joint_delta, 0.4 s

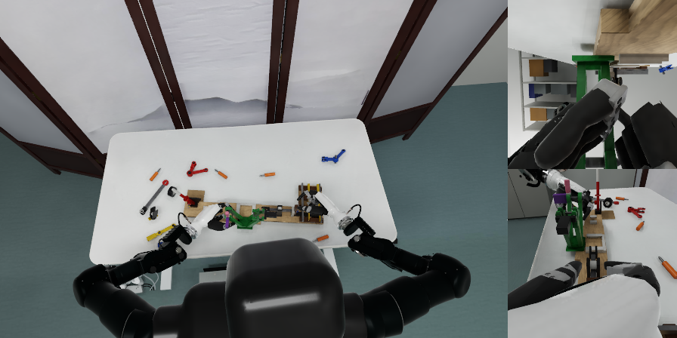R joints 30 -54 13 101 -48 -25 15, 378 -171 129, 11 96 -27, 99 -12 -2, 24, tips -18 140 185, -14 180 189, -25 143 149, -46 148 144, -68 151 138. L joints -36 38 -11 -94 66 22 1, 358 65 73, -10 -96 -25, 99 -10 0, 38, tips 44 114 190, 44 189 193, 49 130 149, 69 135 140, 89 138 130. Camera -7 12 1143, 47 -3 -88, -7 -100 0

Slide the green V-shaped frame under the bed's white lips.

R500500500500500500500506t500501500i500499500 L493494497511496494499462i500499500
